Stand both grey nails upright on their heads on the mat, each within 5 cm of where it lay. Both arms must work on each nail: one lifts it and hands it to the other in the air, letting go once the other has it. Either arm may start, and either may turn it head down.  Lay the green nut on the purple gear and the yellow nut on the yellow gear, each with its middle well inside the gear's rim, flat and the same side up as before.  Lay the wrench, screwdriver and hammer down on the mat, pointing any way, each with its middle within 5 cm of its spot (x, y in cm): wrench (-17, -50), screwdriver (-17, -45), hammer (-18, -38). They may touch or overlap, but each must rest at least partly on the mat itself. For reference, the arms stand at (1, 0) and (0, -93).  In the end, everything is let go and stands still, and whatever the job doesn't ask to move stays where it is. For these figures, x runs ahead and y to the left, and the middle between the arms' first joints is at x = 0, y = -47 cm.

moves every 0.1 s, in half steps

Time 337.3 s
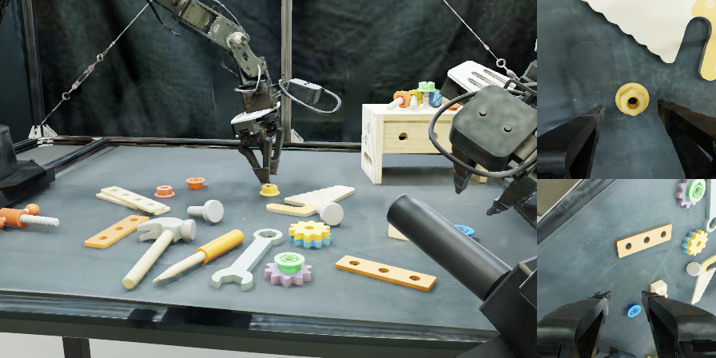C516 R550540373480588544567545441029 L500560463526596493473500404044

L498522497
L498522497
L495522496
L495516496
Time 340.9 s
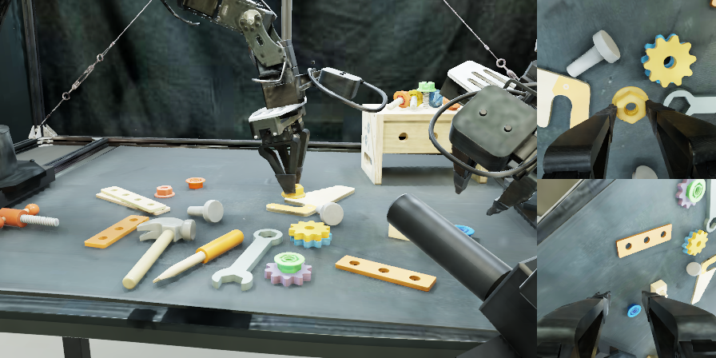C516 R550540373480588544567545441029 L508552422524597493472500404023

L527502434
L526502445
L523498454
L520496464
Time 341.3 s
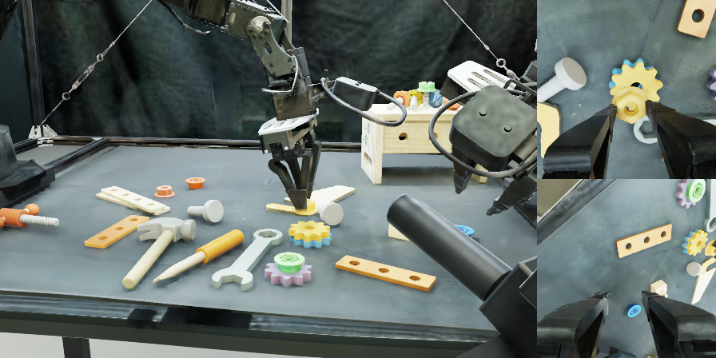C516 R550540373480588544567545441029 L511554413524597493472500404023

L514502479
L509508493
L509508498498498497490
L507508499
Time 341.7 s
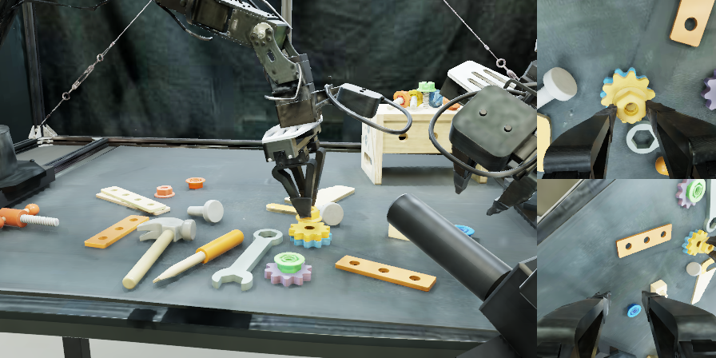C516 R550540373480588544567545441029 L513556411525597493472500404023

L504512502
L501516502
L501514502
L501508502
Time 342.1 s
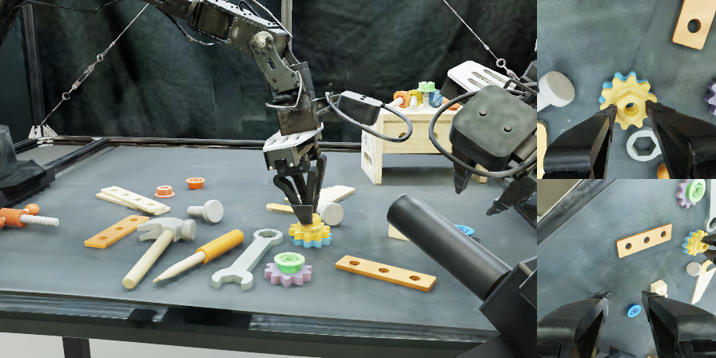C516 R550540373480588544567545441029 L513558410525596493472500404023

hold
hold
hold
hold
hold
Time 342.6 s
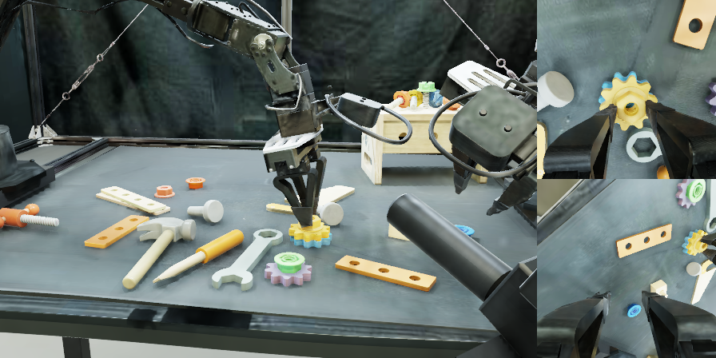C516 R550540373480588544567545441029 L513559411525596493472500404023

hold
hold
R500500500500500500523 L501498502500500500514
R500500500500500500523 L501498502500500500512
R500500500500500500513 L500498503500500500510
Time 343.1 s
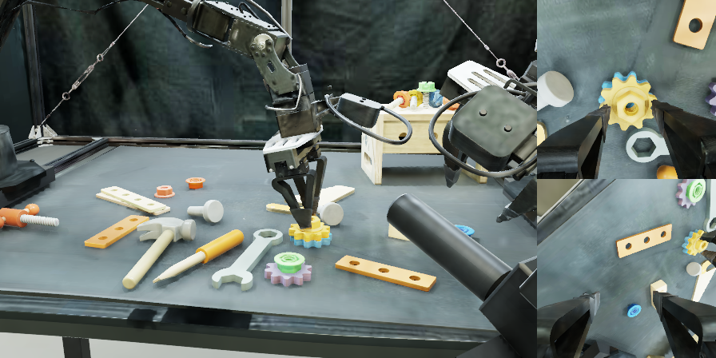C516 R550540373480588544567545441051 L513559410525596493472500404034

hold
hold
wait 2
R484510522496512501500 L497476502
R466522544492522503500 L495454504
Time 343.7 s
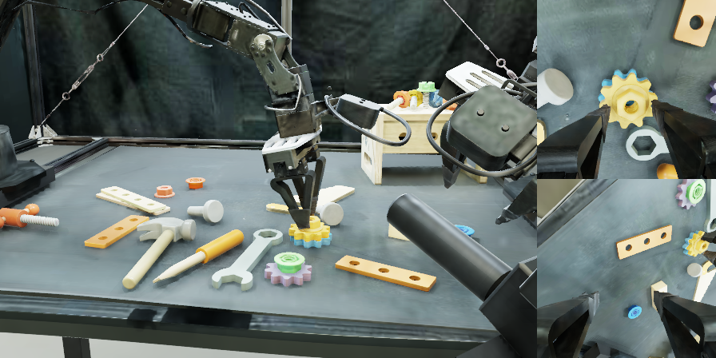C516 R549540374480588543565544439052 L512559411524597493472500404034

R457526559491530502500 L497436502
R453524564491532502500 L492430522488498491500
R455526560490532503500 L486430544477494487500
R460526556490530503500 L482438562472492484500
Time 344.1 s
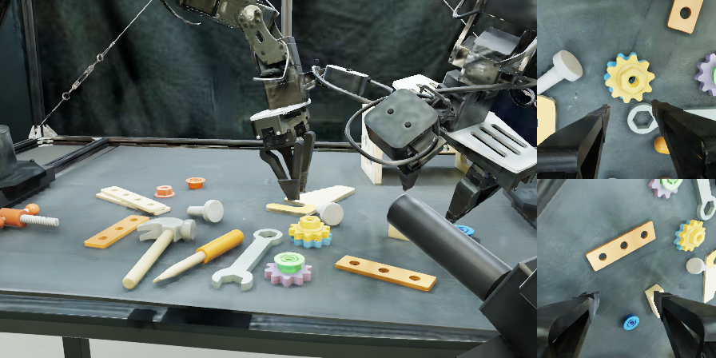C516 R541544383485590540554542427052 L509551413525596488472495404034

R462526555491530502500 L477444568472490484500
R462526552491530502500 L473448564471492485500
R465526550490530500500 L471450558471492485500
R464524548490530500500 L473452559471492485500
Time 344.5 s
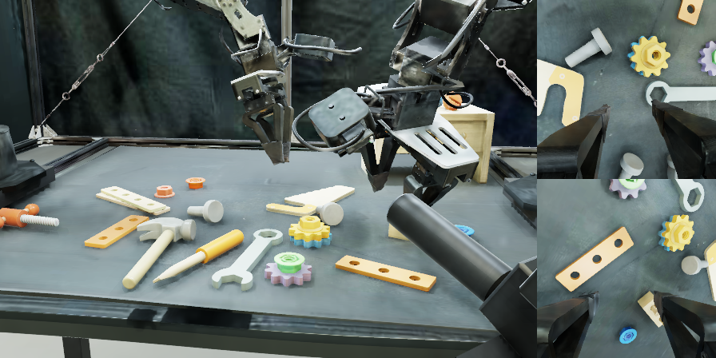C516 R533547392490593536537537415052 L504542427535589472476479405034

R463522547490532500500 L474450561471490485500
R462518542491532502500 L474452561472490486500
R458516537490532503500 L473454559470490488500
R457514536490530503500 L471454560469492486500
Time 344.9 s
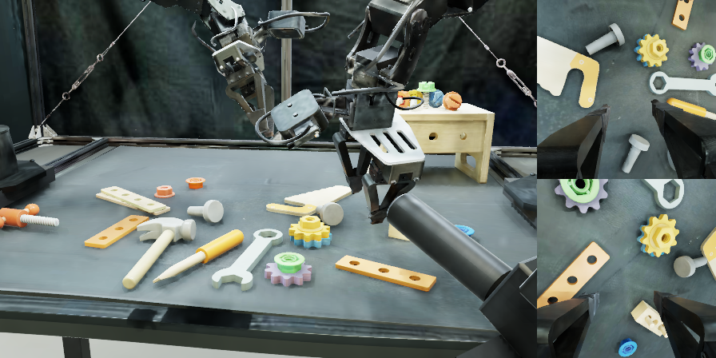C516 R527550400495595532521532408052 L499534438543580459478465409034

R457512533490530503500 L471456558470492488500
R456510534490530503500 L470458559469492489500
R455508533490530503500 L470458559469492489500
R455508533490532503500 L471458558470492488500
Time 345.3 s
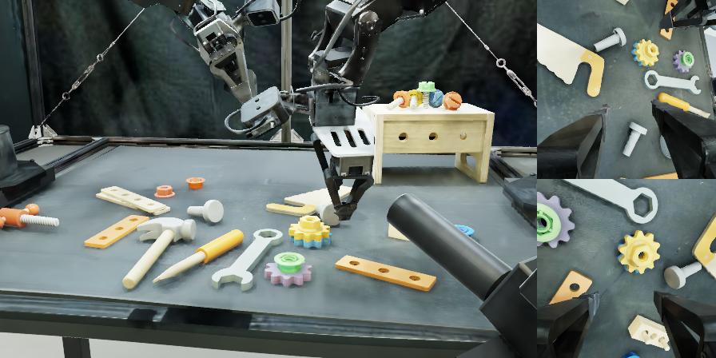C516 R520551404498596528506528404052 L494528447550570449479453414034

R453506534488532504500 L471458558470492488500
R453506531487532503500 L470456556470494488500
R452506532488530504500 L470458556470494488500
R443506537488534504500 L483472536478496492500
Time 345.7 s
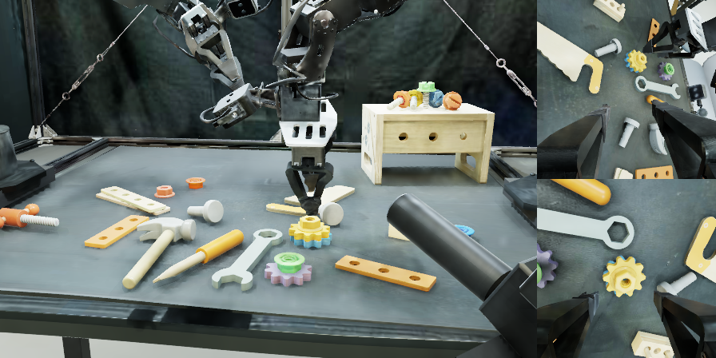C516 R511552411500598520485520403052 L488520459558556441479440423034

R433504541485540504500 L493488513489498496500
R452502532490530503500 L499498496
R450500534490528503500 L501500492
R440500534488532504500 L501500492
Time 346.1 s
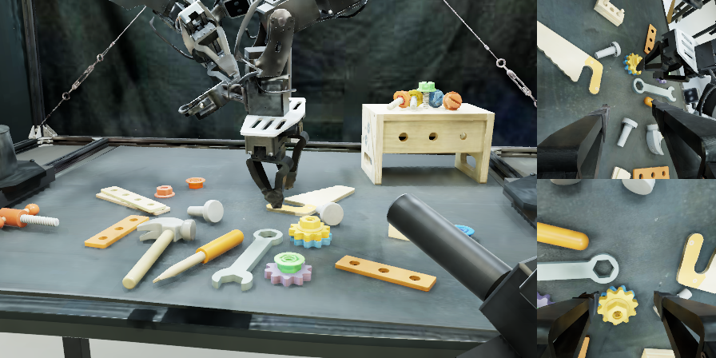C516 R503552416502599515469515406052 L487519461560554440480438424034

R446502529490528503500 L501500492
R443500537490530503500 L501500494
R439500535488530504500 L501500494
R439500535488528504500 L501502494
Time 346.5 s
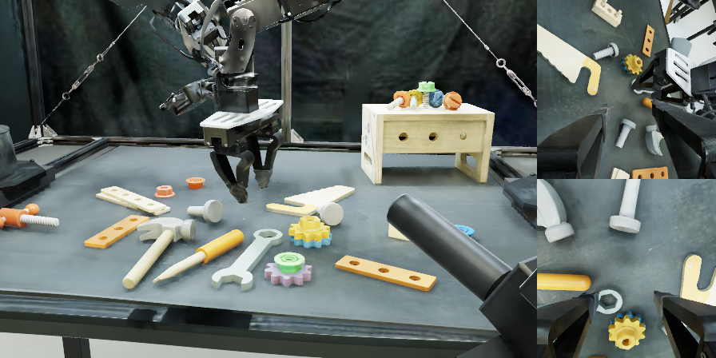C516 R492552421502600507451507413052 L487518460560553440479438425034

R446500534491524505500
R454498528492520503500
R462498522494516502500
R469498519494514502500
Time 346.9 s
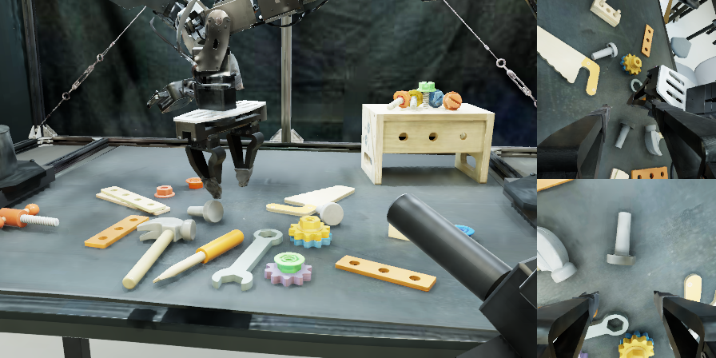C516 R485553426501600503442503419052 L487518460559553440479438425034

R474496515495510504500
R478496514497508502500
R483498513497508502500
R484496512497508502500
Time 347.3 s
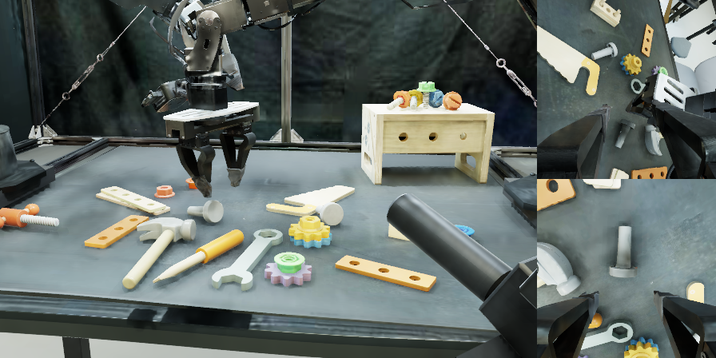C516 R482553427501600502439502421052 L487519460559553439479438425034

R484496512497508502500
R484496512497508502500
R484494512498506501500
R489496509
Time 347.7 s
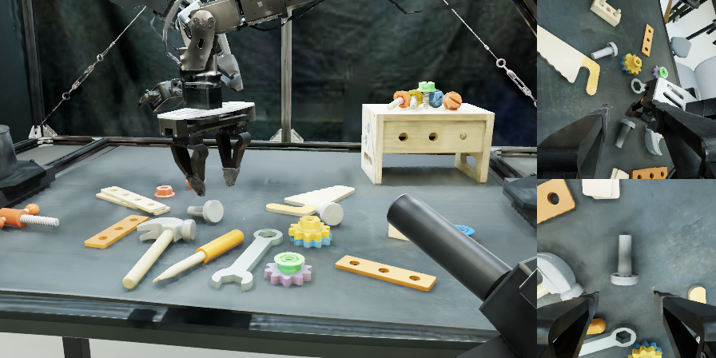C516 R480553428500600501436501423052 L487519460559553439479438425034

R493496508
R494496505
R494494505
R495496506
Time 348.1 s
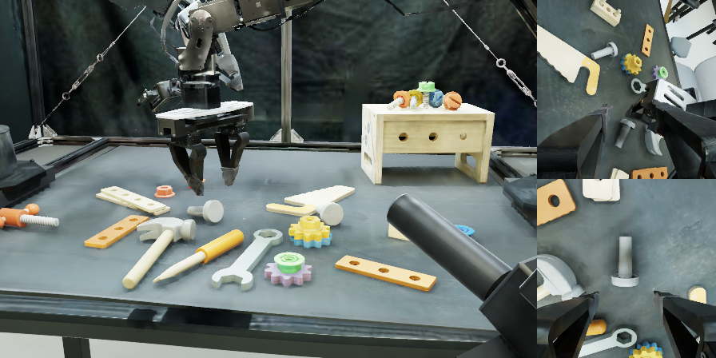C516 R480553428500600501436501423052 L487519460559553439479438425034

R498496507
R496498505
hold
hold
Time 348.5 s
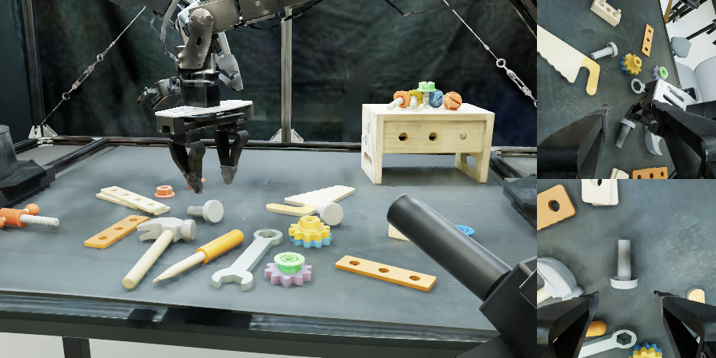C516 R479553429500600501435500424052 L487519460559553439479438425034

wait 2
R502518499
R500532500
R503542500
R507542499
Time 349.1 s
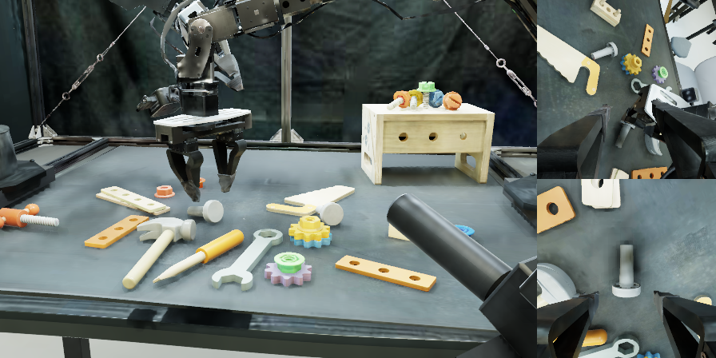C516 R478556429499600500435499424052 L487519460559553439479438425034

R509536498
R507528499
R507524499
R509524498
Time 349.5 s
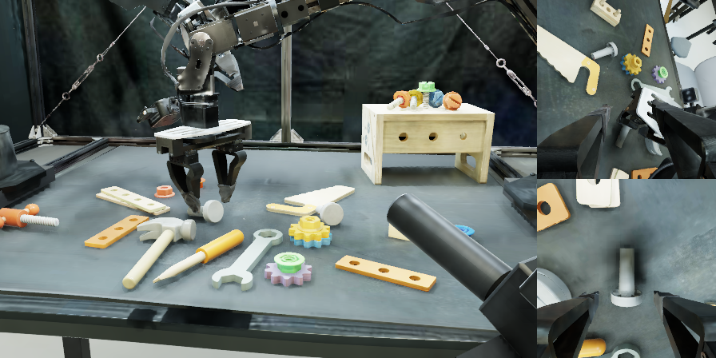C516 R478560429499600500435499424052 L487519460559553439479438425034

R509524498
R507522499
R509522498
R509518498
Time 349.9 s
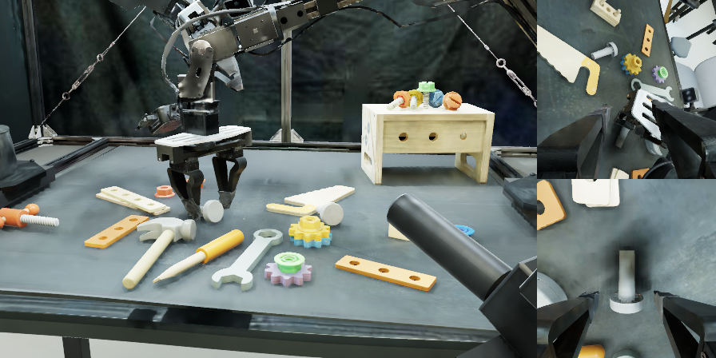C516 R478562429499600500435499424052 L487519460559553439479438425034

R509512498
R508510497
R509510498
R509508498
R509508498
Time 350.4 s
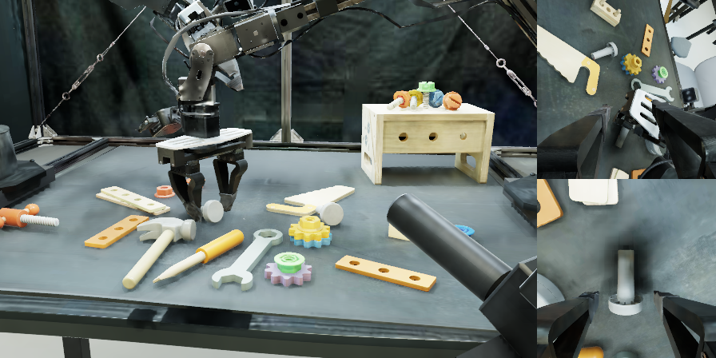C516 R479563429499600500435500424052 L487519460559553439479438425034

R506506498
R503502500
hold
hold
hold
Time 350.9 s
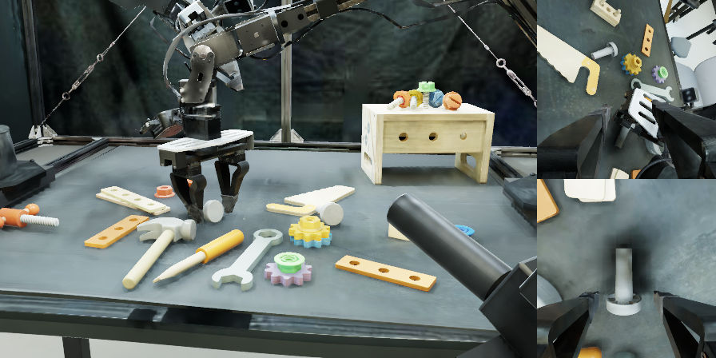C516 R479564429500600500435500424052 L487519460559553439479438425034

R502500499500500500460 L500500500500500500508
R500500500498500501460 L500500500500500500508
R500500500498500501462
R498498501500500500471
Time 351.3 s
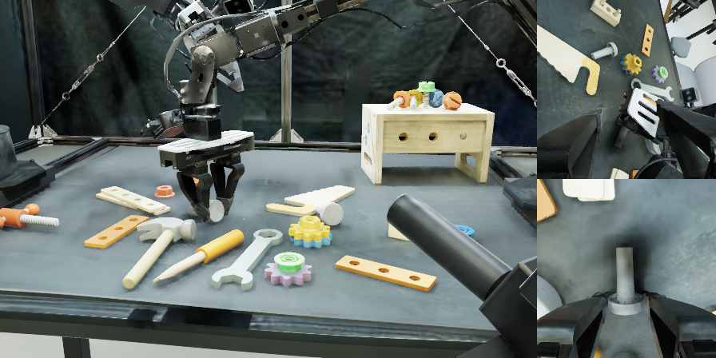C516 R479564429500600500435500424030 L487519460559553439479438425041

R500498500500500500471
R500498500500500500471
R500478500 L476512508490498497500
R500456500 L449526516481496492500
R497444500 L442528523478492492500
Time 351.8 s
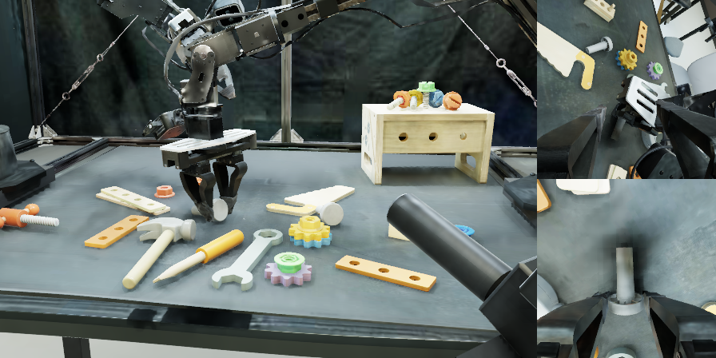C516 R481564429502600500435502424030 L484521459560549436477435428041

R489440506508506514490 L439528529475490491500
R487442513517510522490 L436530525474492490500
R489450511520512522490 L439528522477492490500
R494454515523512523490 L461518515485494497500
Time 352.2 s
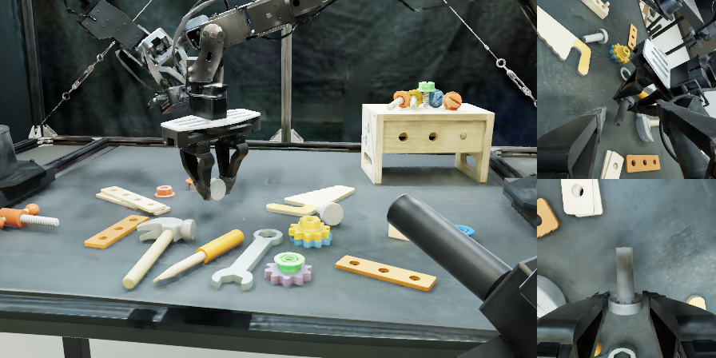C516 R480556432494599509429502429030 L473526464566535433475427437041

R496452521526514528490 L482508506492496499500
R496446531529516531490 L494502502
R497444538532516531490 L496502501
R497444545530516530490 L495502504
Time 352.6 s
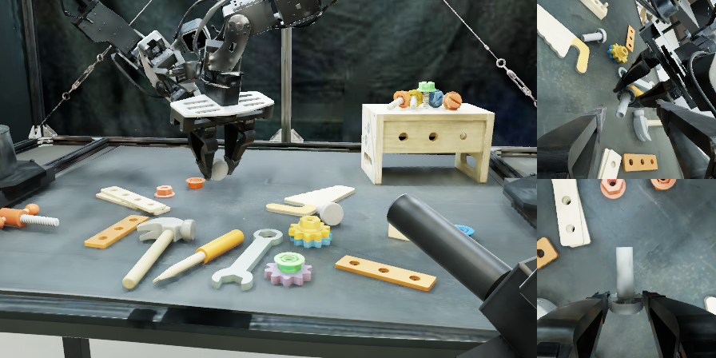C516 R480550438481594527421501439030 L472527464566534433476425438041

R497446548532516528490 L497502502
R498450547529516528490 L497502502
R496454541527512525490
R496460534523508520490
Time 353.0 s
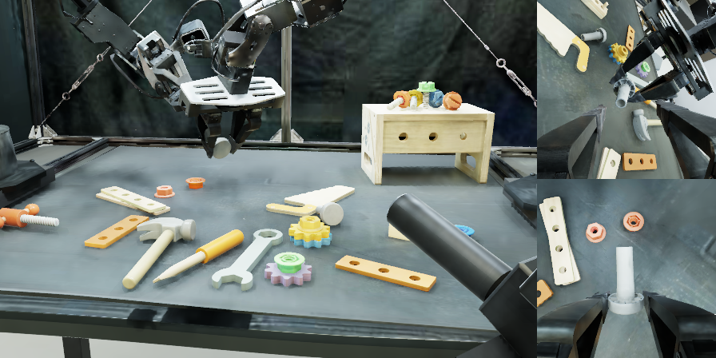C516 R480544446472586543415499447030 L471527464567534433476425438041

R496470518515504513490
R497472515513504510490
R497474512511504511490
R497474512511504511490
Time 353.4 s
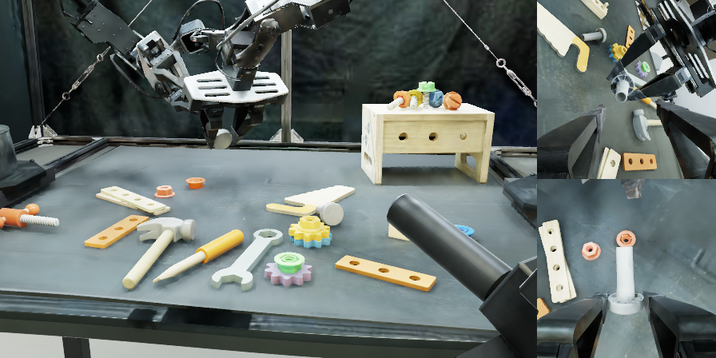C516 R480541450469580551413498451030 L471527464567533433476425438041

R495476509510502510490
R496478508509502508490
R495478506509502508490
R496480508508502507490
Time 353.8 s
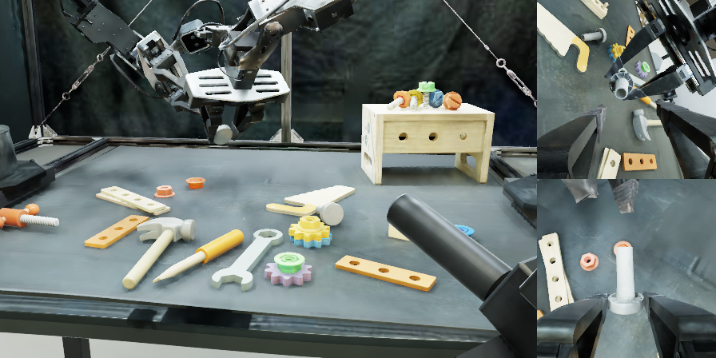C516 R480539453467576556412497453030 L471527464567533433476425438041

R496478508508502507490
R496482505505502506490
R497484500504500505490
R497484500
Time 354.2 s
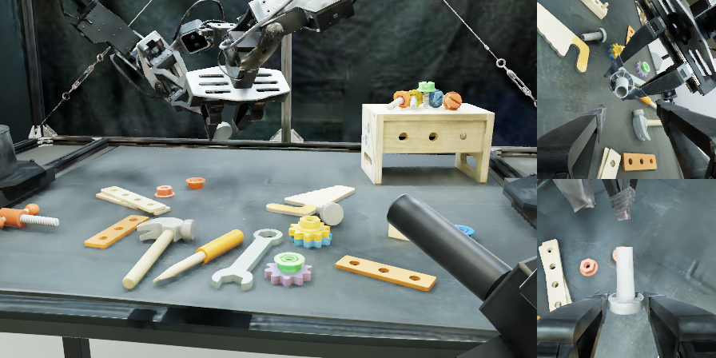C516 R480539454467575558411496454030 L471527464567533433476425438041

R497486500
R498486497
R498486497
R498488497
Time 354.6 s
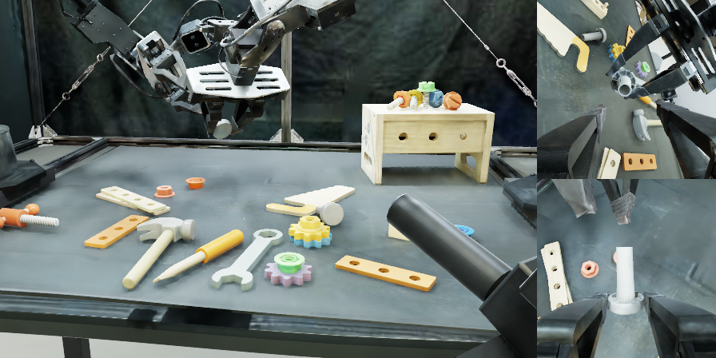C516 R480537454466574558412495454030 L471527464567533433476425438041

R499496496
hold
hold
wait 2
L511506489
